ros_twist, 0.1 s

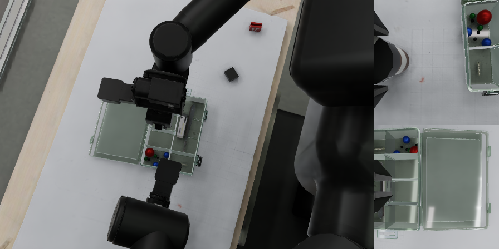R 299 -8 101, 0 0 -100, 9 -100 0, 16. L 243 221 63, 0 -2 -100, -100 -1 0, 67. Camera 176 216 1103, 7 -22 -97, -96 -29 0

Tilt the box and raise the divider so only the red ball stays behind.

right_twist: {linear: {x: 0.000, y: 0.000, z: 0.000}, angular: {x: 0.00, y: 0.00, z: 0.00}}
right_gripper: {position: 0.015}
left_twist: {linear: {x: -0.003, y: 0.007, z: 0.134}, angular: {x: 0.00, y: 0.00, z: 0.00}}
left_gripper: {position: 0.068}
